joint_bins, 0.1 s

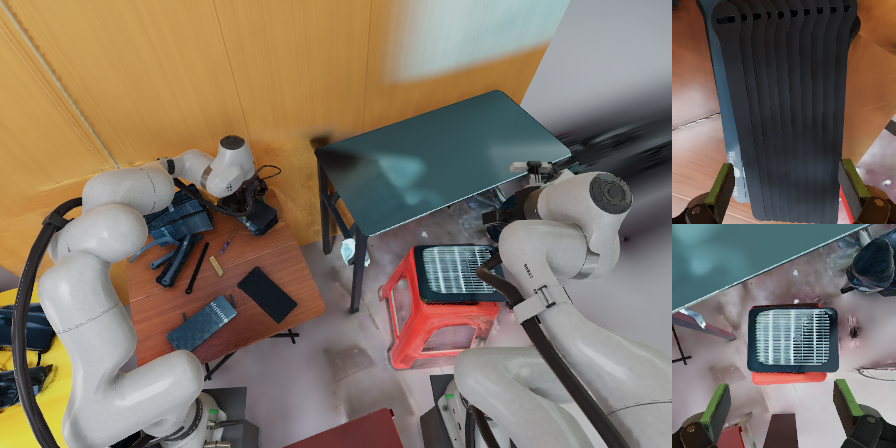R joints -4 -63 -8 -161 -2 126 -6, 347 -446 389, 47 2 -88, -1 -100 -2, 91. L joints 26 47 -44 -98 43 129 -84, 665 253 68, 5 2 -100, 76 -64 2, 91. Camera -152 -7 1140, 57 -3 -82, -6 -100 -1

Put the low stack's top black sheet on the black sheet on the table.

128 128 128 128 128 128 128 255 128 128 128 128 128 128 128 255
